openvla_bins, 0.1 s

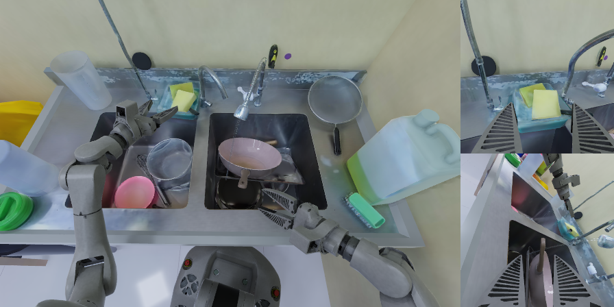R 111 150 659, -67 -29 68, 16 -96 -25, 55. L -264 -187 810, 34 -61 72, 94 26 -22, 105. Base. Camera 754, 1 -49 -87

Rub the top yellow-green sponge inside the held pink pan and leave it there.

128 128 128 128 128 128 119 128 128 128 128 128 128 225 132 128 127
